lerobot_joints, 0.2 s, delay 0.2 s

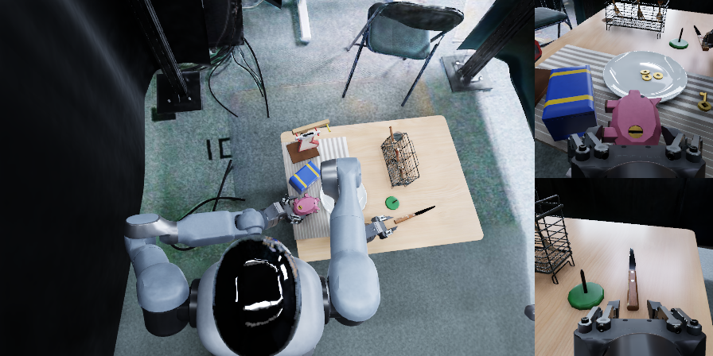R joints 14 84 -163 96 -81 47 -41, 272 -561 36, 29 -80 -52, -94 -34 0, 37. L joints 22 -62 63 -100 -50 21 -19, 341 -173 72, 35 -69 -63, -89 -45 1, 80. Camera 33 -9 1393, 31 -2 -95, -2 -100 1
{"right_j1.pos": 13.9, "right_j2.pos": 84.5, "right_j3.pos": -163.5, "right_j4.pos": 95.9, "right_j5.pos": -81.1, "right_j6.pos": 46.6, "right_j7.pos": -40.5, "right_grip.pos": 36, "left_j1.pos": 21.5, "left_j2.pos": -61.9, "left_j3.pos": 62.8, "left_j4.pos": -99.8, "left_j5.pos": -50.5, "left_j6.pos": 21.1, "left_j7.pos": -18.8, "left_grip.pos": 78}

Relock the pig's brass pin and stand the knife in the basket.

{"right_j1.pos": 13.9, "right_j2.pos": 84.5, "right_j3.pos": -163.5, "right_j4.pos": 95.9, "right_j5.pos": -81.1, "right_j6.pos": 46.6, "right_j7.pos": -40.5, "right_grip.pos": 37, "left_j1.pos": 21.8, "left_j2.pos": -62.5, "left_j3.pos": 63.5, "left_j4.pos": -98.0, "left_j5.pos": -50.0, "left_j6.pos": 20.0, "left_j7.pos": -18.3, "left_grip.pos": 38}
